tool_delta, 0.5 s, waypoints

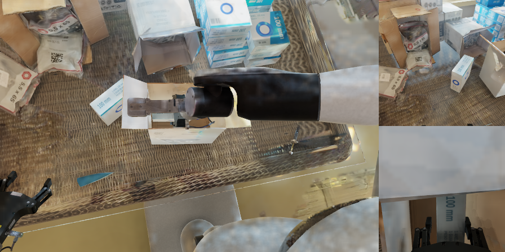R 42 727 225, -22 95 21, -4 -23 97, 54. L -279 626 23, 16 58 79, 98 0 -20, 69. Camera 855, 11 96 25, 99 -12 0

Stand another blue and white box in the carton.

R510517394525502502501
